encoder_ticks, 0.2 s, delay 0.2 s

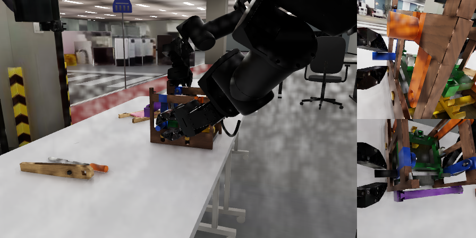R joints -55 -39 77 -68 -22 18 61, 465 -153 69, -12 54 -84, 98 -5 -17, 27. L joints -30 44 -85 -98 -23 24 17, 449 56 62, 75 -52 -40, -46 2 -89, 28. Camera 174 842 318, 27 -92 -27, -96 -28 0
1418,1603,2920,1274,1794,2249,2739,27,1702,2551,1086,934,1791,2325,2237,28

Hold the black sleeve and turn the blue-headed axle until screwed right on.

1492,1475,2911,1040,1852,2236,2516,28,1639,2582,1127,857,1924,2339,2020,28
